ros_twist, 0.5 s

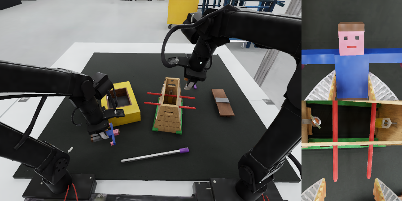R 300 -121 221, 26 16 -95, 96 -10 25, 41. L 173 180 70, 5 -17 -98, -95 -32 0, 25. Camera -208 -4 563, 76 3 -65, 4 -100 0

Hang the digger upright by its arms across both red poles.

right_twist: {linear: {x: -0.132, y: 0.065, z: 0.101}, angular: {x: 0.60, y: -0.02, z: 0.29}}
right_gripper: {position: 0.042}
left_twist: {linear: {x: 0.027, y: -0.115, z: 0.093}, angular: {x: -0.58, y: -0.27, z: -0.24}}
left_gripper: {position: 0.000}
